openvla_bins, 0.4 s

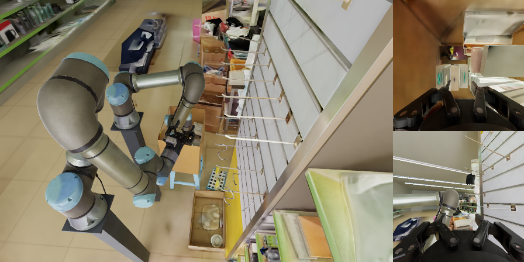R -51 -35 993, 39 -79 47, 92 30 -26, 80. L -73 90 1621, 0 66 75, 15 -74 66, 57. Camera 2009, 0 -66 -75

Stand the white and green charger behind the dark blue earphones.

128 128 128 128 128 128 233 130 99 94 128 128 128 164
